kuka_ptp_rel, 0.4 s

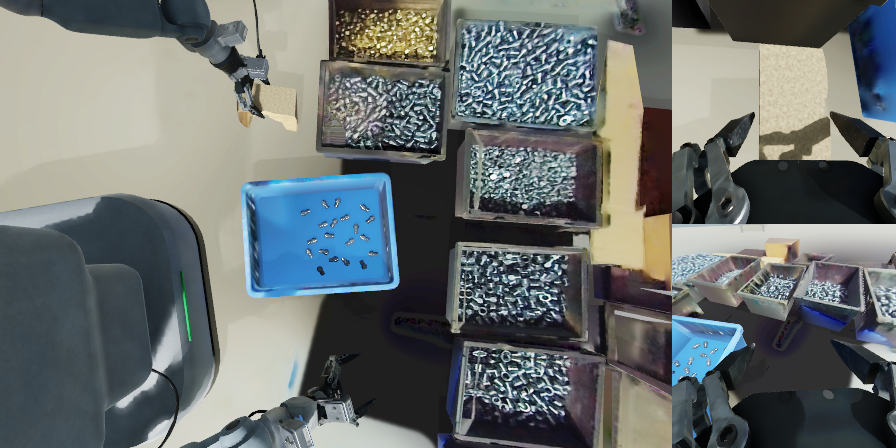R joints -91 69 24 115 20 -27 8, 423 -222 238, 81 9 -58, 12 -99 2, 101. L joints 91 -26 -23 -74 -49 20 34, 289 496 102, 35 -32 -88, -27 -93 23, 100. Camera 400 56 1058, 2 8 -100, 98 -18 0

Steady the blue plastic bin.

L: PTP_REL {A1 -3.18, A2 -1.71, A3 2.15, A4 1.67, A5 1.92, A6 -0.05, A7 0.14}
L: GRIP(91.4)
